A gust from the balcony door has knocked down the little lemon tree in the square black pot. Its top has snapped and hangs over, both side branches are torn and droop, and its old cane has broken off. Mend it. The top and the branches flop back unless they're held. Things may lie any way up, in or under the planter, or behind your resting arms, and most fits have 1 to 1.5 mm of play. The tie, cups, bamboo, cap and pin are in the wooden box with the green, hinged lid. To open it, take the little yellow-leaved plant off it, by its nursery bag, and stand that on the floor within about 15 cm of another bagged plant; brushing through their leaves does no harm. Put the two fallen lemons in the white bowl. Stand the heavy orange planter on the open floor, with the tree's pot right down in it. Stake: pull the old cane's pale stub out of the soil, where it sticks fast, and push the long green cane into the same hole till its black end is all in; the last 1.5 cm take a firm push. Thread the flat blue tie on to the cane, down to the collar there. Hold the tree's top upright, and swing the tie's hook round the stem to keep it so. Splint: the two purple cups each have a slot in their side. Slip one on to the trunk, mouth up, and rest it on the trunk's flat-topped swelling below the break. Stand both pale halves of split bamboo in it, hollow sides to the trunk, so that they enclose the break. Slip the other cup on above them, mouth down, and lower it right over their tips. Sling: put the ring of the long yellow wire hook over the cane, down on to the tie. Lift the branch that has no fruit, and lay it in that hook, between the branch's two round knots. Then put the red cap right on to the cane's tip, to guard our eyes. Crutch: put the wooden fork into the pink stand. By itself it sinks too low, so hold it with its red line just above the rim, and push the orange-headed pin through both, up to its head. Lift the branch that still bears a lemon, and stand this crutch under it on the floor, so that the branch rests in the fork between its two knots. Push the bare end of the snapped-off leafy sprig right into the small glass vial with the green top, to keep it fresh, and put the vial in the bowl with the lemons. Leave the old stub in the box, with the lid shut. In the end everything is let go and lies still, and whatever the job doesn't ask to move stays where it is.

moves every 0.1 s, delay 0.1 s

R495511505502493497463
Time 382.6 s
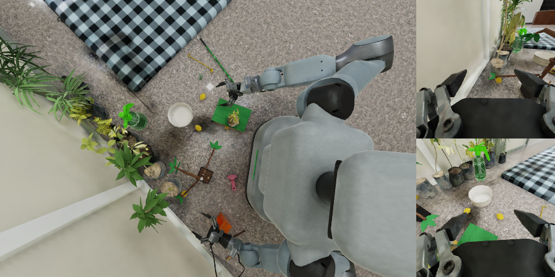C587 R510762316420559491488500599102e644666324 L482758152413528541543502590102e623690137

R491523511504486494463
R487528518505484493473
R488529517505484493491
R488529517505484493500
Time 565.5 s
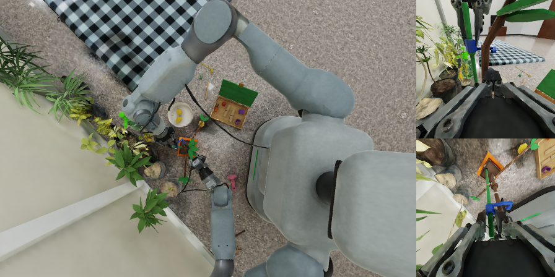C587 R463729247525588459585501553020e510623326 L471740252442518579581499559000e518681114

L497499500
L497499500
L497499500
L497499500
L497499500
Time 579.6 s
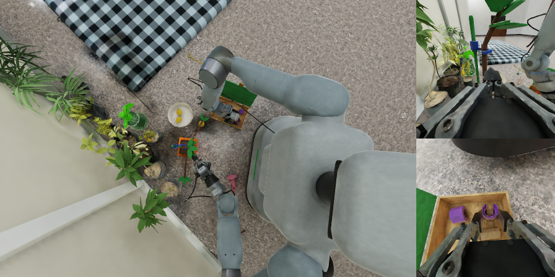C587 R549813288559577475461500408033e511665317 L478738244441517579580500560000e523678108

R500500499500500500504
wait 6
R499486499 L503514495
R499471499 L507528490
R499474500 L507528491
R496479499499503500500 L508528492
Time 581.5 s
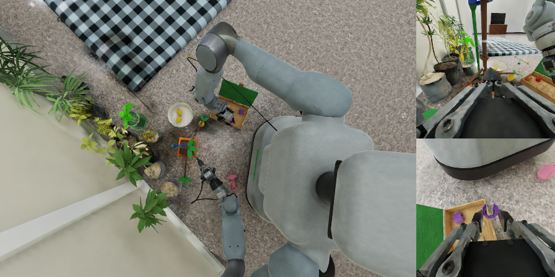C587 R536791282553575460441499419033e511646326 L484762236441518579580500560000e529686111

R472478488499512500500
R473477489499513500500e511487516
R474478491498512500500e515490520 Le509504499
R472479487498513500500 Le510505498
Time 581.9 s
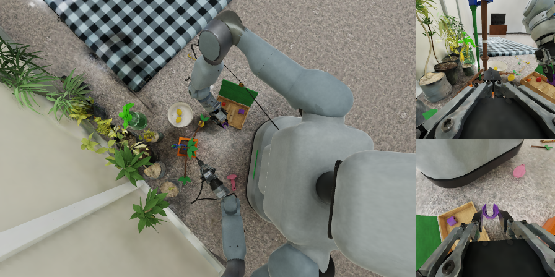C587 R525782277545574450427499432033e514640331 L484761236441517579580500560000e530687111

R470480486498513500500
R474482489498512500500e514495515
R474484490499512500500e519499519
R470483486498514499500
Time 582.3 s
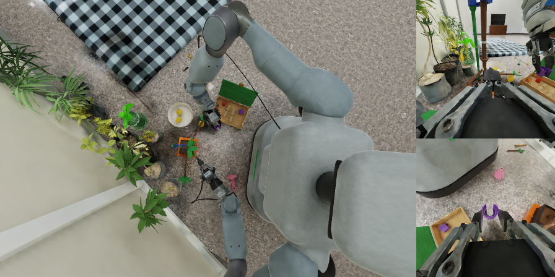C587 R514774273535573441415498447033e518637336 L484761236441517579580499560000e532688110

R474485486498512500500 Le508503498
R473487490499512500500e514501512 Le510504498
R470486487498514499500e516504514
R474488487498512500500
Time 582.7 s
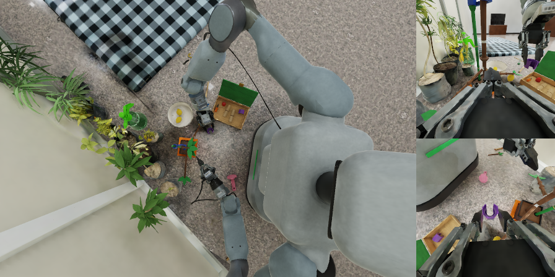C587 R502768267524571434407498464033e523637340 L484762236441517579580500560000e534688110

R474490488498512500500
R471489487498515500500
R474491490499512500500e509504507
R476491489499511500500e509506507 Le508503499
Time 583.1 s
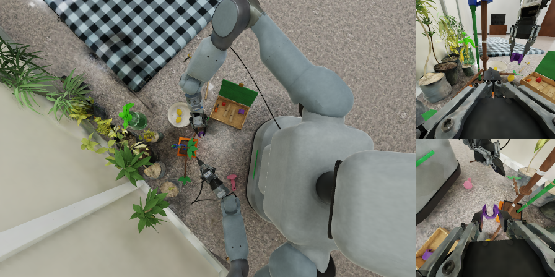C587 R491764262511570429402498483033e525637343 L484762236441517579580500560000e535688109

R473491487498513499500 Le510504499
R476492488498511499500
R487496494499506500500
R490497495499505500500
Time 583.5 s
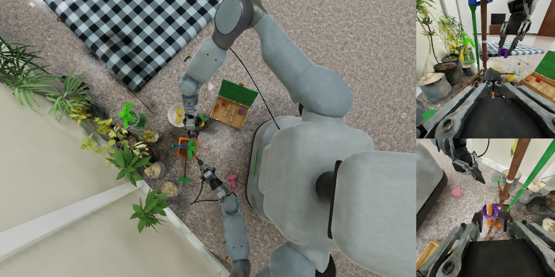C587 R481761258501568427400499498033e527638344 L484762236441517579580500560000e537689109

R489496494499506500500
R488496495500506500500
R491497496500505500500 Le508503499
R491497496499504500500 Le509503499
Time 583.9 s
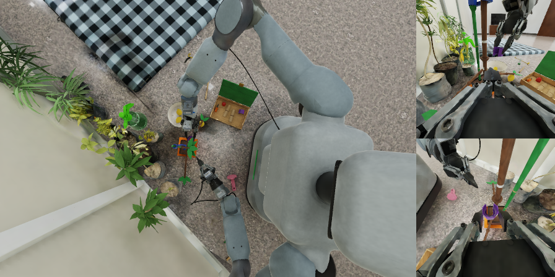C587 R477760256495568427400500506033e527639344 L484762236441517579580500560000e538689109

R492497497499503500500
R493498498500503500500
R493498498500504500500
R493498497500503500500e504504503
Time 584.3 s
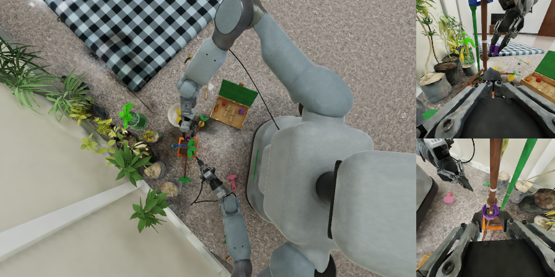C587 R474759255492567426401500511033e527639344 L484762236441517579580500560000e540690109

R495498498
Le506503500
Le506503500
hold
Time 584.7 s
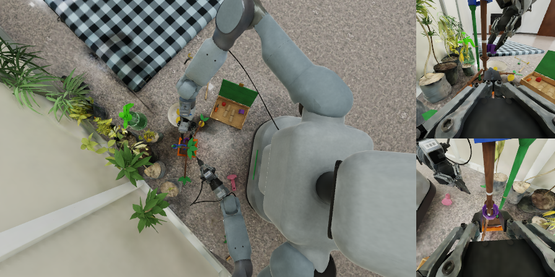C587 R472758254491567426401500513033e528640345 L484762236441517579580500560000e540690109

hold
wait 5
R499501493499502501500
R498502487499503501500
R501501487
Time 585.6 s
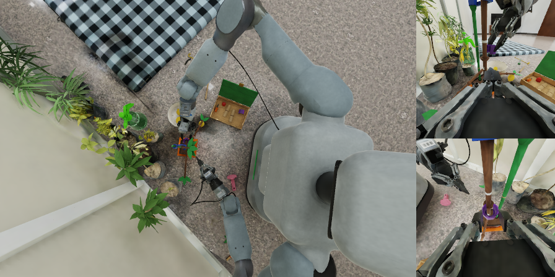C587 R472759253489567427401499515033e528640344 L484762236441517579580500560000e541690109

R500499488
R498499489
R499499489
R499499491
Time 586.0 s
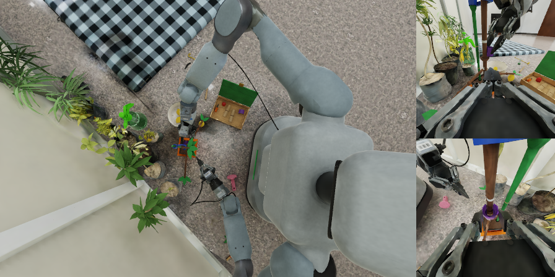C587 R472759249488567427401499515033e527641343 L484762236441517579580500560000e541690109

R499500492
R499500492
R499500494
R500500496
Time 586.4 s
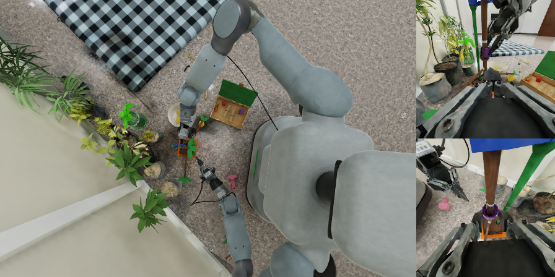C587 R471759246488567426401499515033e526641342 L484762236441517579580500560000e541690109

R500502498
R500503498
R500502498
hold
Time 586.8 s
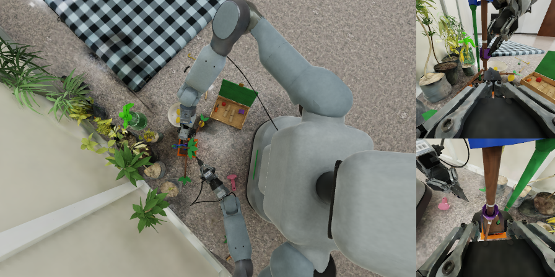C587 R471760246488567426401499515033e525642342 L484762236441517579580500560000e541690109

hold
hold
hold
hold
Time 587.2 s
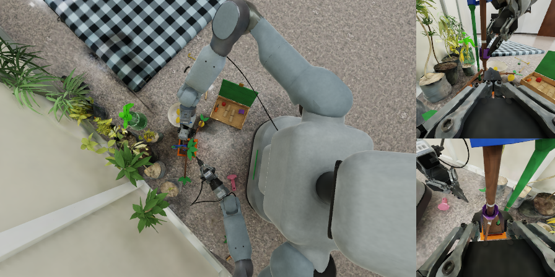C587 R471760245488566426401499515033e525642342 L484762236441517579580500560000e541690109

hold
hold
R500501501500500499514
R500501501500500499509
R500500501500500500506
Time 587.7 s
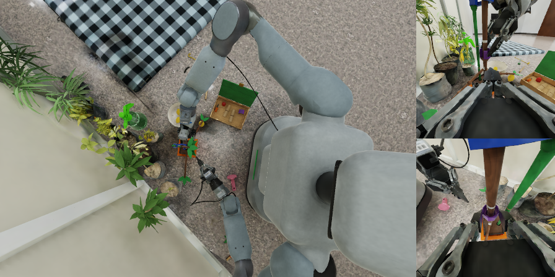C587 R471760245488566426401500515038e525642342 L484762236441517579580500560000e541690109

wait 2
R499498500
R499498500
R499499501
R498499501
